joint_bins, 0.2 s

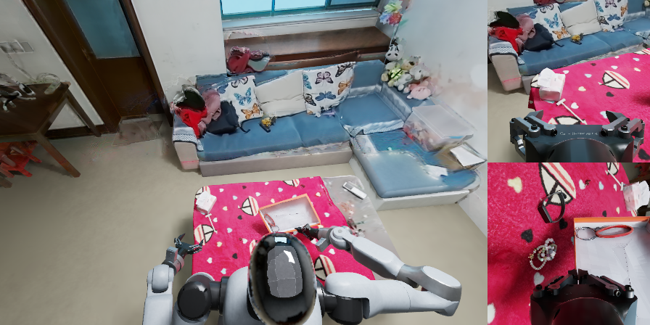R joints -38 13 -37 115 -28 6 -18, 397 -199 134, 45 54 -71, 54 47 70, 3. L joints 128 -71 -75 -135 -28 30 30, 308 351 237, 80 -20 -57, -26 -97 -2, 102. Camera -107 60 1356, 63 3 -78, 3 -100 -2

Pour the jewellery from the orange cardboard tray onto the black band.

121 126 124 127 113 126 149 0 128 128 128 128 128 128 128 255
